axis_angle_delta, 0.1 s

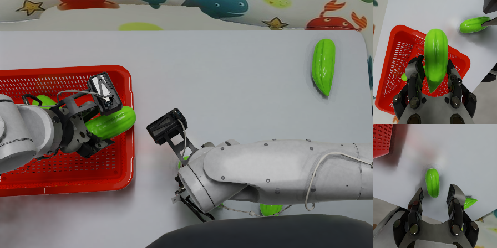R 324 9 97, 21 11 -97, 53 -85 2, 60. L 390 192 152, 22 -45 -87, -89 -45 1, 52. Camera 187 34 1026, 23 -1 -97, -3 -100 0

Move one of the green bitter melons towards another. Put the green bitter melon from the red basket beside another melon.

right position: -1.5 -2.7 0.2; rotation: 0.60 -0.55 -0.58 8.9; gripper: 7.5
left position: 0.1 -2.1 -0.1; rotation: 0.04 -0.04 1.00 0.5; gripper: 1.0
